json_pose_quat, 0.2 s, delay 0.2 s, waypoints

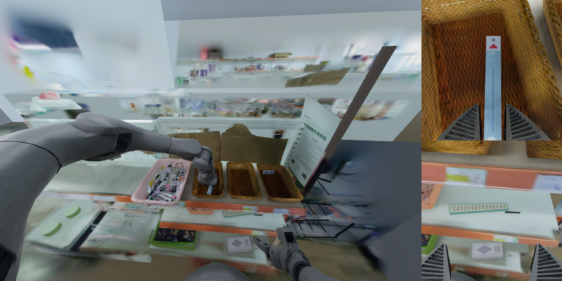R 300 -245 -35, 64 0 -77, 1 -100 0, 119. L 555 28 32, 30 -8 -95, -26 -97 0, 34. Base. Camera 54 24 676, 85 -1 -52, -2 -100 -1
{"right": {"position": [0.300, -0.245, -0.035], "rotation": [0.000, 0.940, 0.004, 0.340], "gripper": 0.119}, "left": {"position": [0.555, 0.028, 0.032], "rotation": [0.021, 0.979, -0.128, 0.158], "gripper": 0.034}, "base": [0.000, 0.000, 0.000]}

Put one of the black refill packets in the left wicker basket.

{"right": {"position": [0.299, -0.245, -0.035], "rotation": [0.003, 0.941, 0.004, 0.339]}, "left": {"position": [0.546, 0.062, 0.078], "rotation": [0.022, 0.980, -0.125, 0.152]}, "base": [-0.001, 0.001, 0.000]}
